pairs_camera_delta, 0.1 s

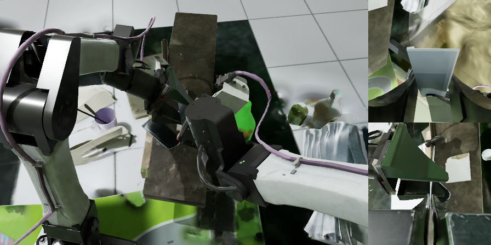R 8 -8 692, -19 -53 83, 86 31 40, 3. L 9 -21 725, 86 34 39, 51 -70 -50, 41. Camera 701, 0 -57 -82

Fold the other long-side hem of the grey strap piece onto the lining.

R: grip=-3 | L: position x=+0 y=+0 z=+0 grip=-2
